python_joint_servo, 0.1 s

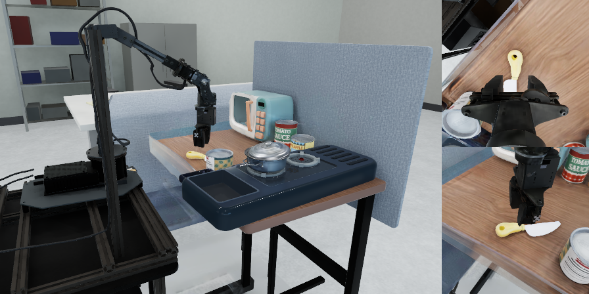R joints -9 -2 32 0 61 30, 244 -41 50, -3 -2 -100, 64 77 -3, 41. Camera -82 -849 331, 41 86 -32, 90 -43 0
arm.servo_j([-0.161, -0.029, 0.553, -0.002, 1.059, 0.531])
arm.gripper.move(0.041)

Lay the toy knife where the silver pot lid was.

arm.servo_j([-0.175, -0.056, 0.600, 0.019, 1.005, 0.597])
arm.gripper.move(0.042)
